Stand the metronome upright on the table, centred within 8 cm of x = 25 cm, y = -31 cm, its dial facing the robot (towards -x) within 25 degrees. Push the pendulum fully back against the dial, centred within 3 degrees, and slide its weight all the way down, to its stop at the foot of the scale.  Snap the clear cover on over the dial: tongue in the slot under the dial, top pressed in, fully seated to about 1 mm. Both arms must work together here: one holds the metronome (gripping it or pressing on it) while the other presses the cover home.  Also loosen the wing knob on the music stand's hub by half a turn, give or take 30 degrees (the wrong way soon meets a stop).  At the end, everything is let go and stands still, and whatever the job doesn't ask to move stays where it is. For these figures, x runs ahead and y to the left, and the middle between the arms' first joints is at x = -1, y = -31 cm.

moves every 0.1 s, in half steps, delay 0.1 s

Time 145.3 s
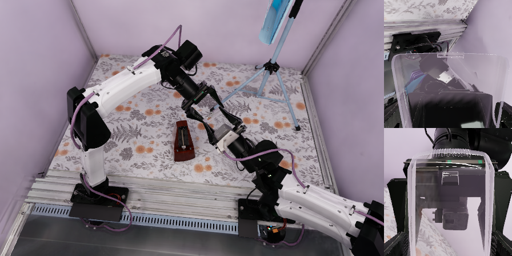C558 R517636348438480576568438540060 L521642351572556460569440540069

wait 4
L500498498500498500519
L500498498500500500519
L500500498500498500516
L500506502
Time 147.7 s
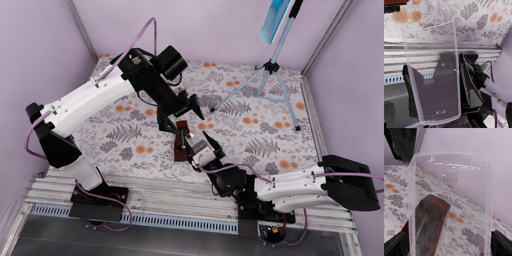C558 R505657339455501589582461542060 L501641340554582483583450524087

R485534483463538539490 L460568553534490549500
R487548483464534529490 L465568561532490548500
R493546487473528518490 L470564555524492542500
R501544488479524510490 L478560552519496539500
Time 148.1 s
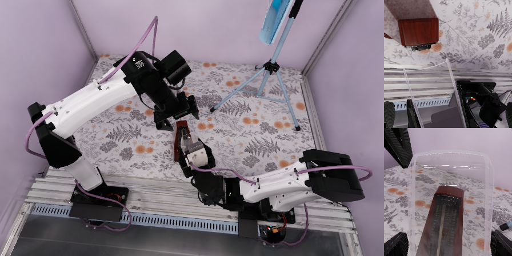C558 R500661335467509594593487534060 L497647346541591500589460522087

R507538491484520503490 L482550546515500533500
R505530492486516501490 L485542541514500527500
R505524492490512499490 L487536537512502523500
R507520493494510497490 L489528533512502519500
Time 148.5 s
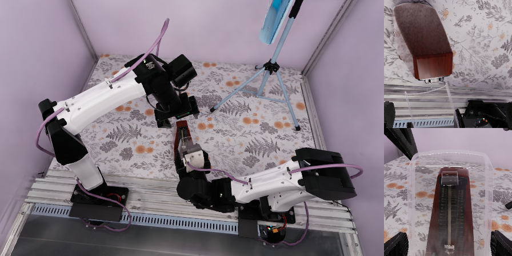C558 R498665334474516595596497527060 L495652351531595506593469521087

R509518493496510494490 L491526533510502519500
R507512493496510494490 L493528533509502517500
R505508494498510496490 L495528535509500517500
R505506494498508494490 L495524535509500515500
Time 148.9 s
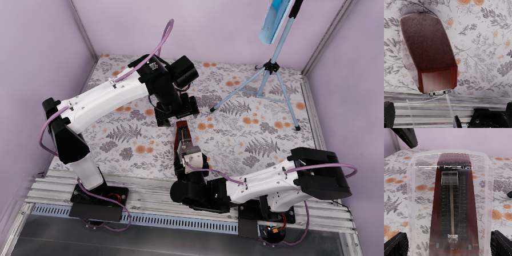C558 R497669333476521595597501525060 L495654353527596510594472519087

R512504497501508492490 L495520531507500513500
R512500499503506492490 L496518526507500511500
R512496499503504492490 L496514524505500510500
R510494499505504490490 L498512522505500510500
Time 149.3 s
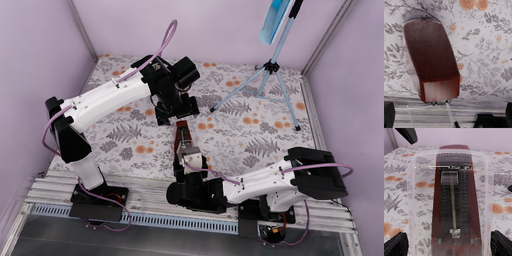C558 R497670333477523595597503523060 L494655355524596511595474519087

R510494499505504490490 L498512520505500510500
R510492499505504490490 L498512520505500510500
R508492499505504492490 L495512516503500508500
R508494499505502492490 L495508510500500506500
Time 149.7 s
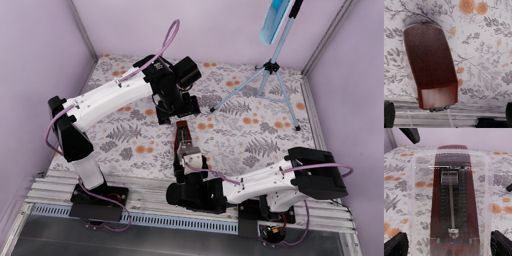C558 R498670332478522595597501522060 L495656356522597513595476519087

R506498500503502494490 L494502504
hold
L496500496
L498500494
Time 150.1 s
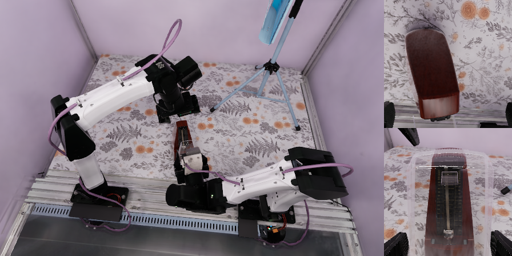C558 R499669332480521596598498521060 L494657358521597514596477518087

L498500496
hold
hold
hold
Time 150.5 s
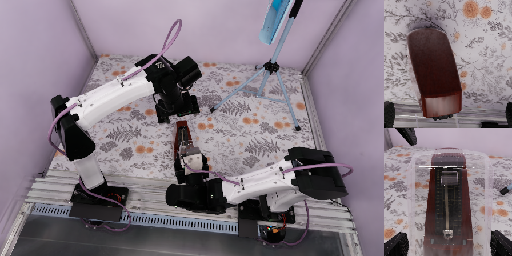C558 R499669332480521596598497521060 L494657358520597513596478518087

hold
R495502512 L500526500493500511500
R494506521 L498548500488500519500
R494506523 L498550500486500519500
R496512524 L496556498486500521500
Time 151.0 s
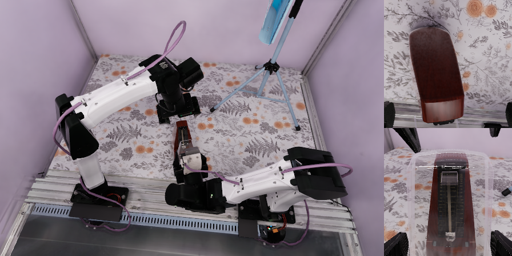C558 R498668333480520596598498521060 L494660358516598510597482519087

R498520524 L494544499489500517500
R498524522498496496490 L494538499491500515500
R498528518496494494490 L494530500493500513500
R497526514496494494490 L496526500495500510500
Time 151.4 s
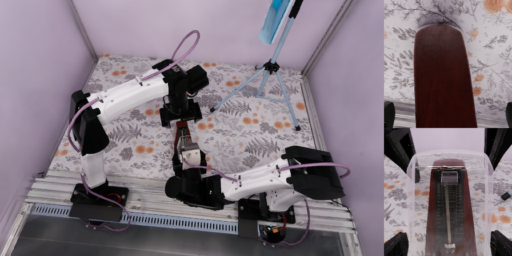C558 R497668337482519596598499519060 L494667358508600504598492520087

R497524514496492496490 L496522500495500508500
R499526514496494496490 L494522500497500506500
R499526514496494494490 L494522499497500506500
R499524512496492494490 L494524499497500506500
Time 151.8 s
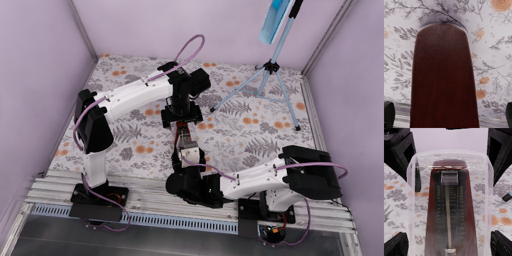C558 R497669338482519597598499519060 L494670358505600502598495520087

R499524512496492496490 L494528499495500508500
R499524510496492496490 L492530497495500508500
R501522508496494496490 L492526497495500508500
R500522504496494496490 L492518497497500506500
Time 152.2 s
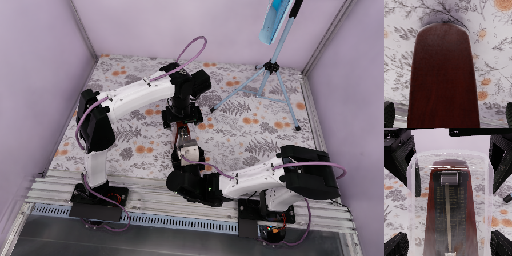C558 R496669340482519596598498519060 L495672358503600501598497520087

R502520504496494496490 L492516497
R502520504496494496490 L492516497
R502520504496494496490 L492516497
R502518502496494496490 L492516497
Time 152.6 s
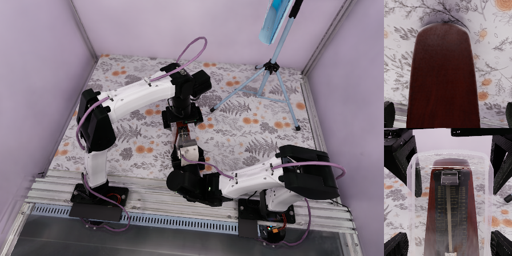C558 R496670340481519596598498520060 L495672358503600501598497520087

R500512500496496498490 L494512499
R498506498 L496508500
L498504500
hold
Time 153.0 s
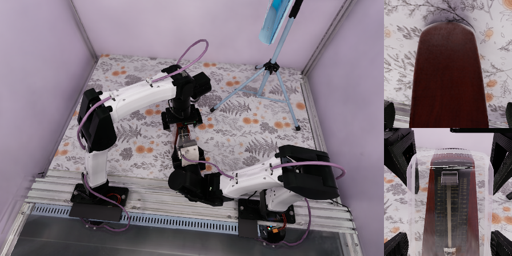C558 R496672340479521595597497522060 L494674358501600499598499520087

hold
hold
hold
hold
hold
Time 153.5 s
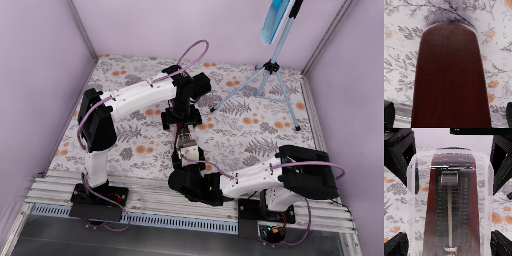C558 R496672340479521595597497522060 L493674357500600499598500520087

L500498500502500498492
L500496500502500498492
L500496500500500498484
L502492500502500498484
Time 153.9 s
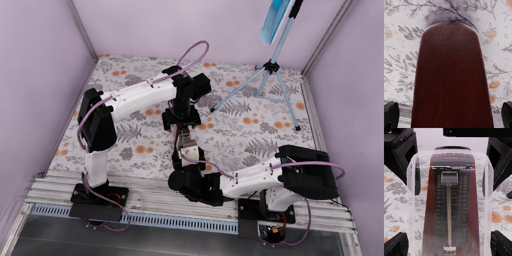C558 R496672340479522595597497522060 L493675357500600499598500520078

L502492500502500498484
R500496502 L502492502502500498484
R500496502 L502492500502500498484
L502492500502500498484
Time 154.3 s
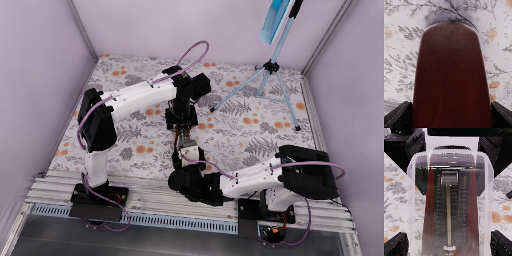C558 R496672340479522595597497522060 L493675357500600499598500520058

R500496502 L502492500502500498484
L502492500502500498492
L502492500502500498492
L502492500502500498492
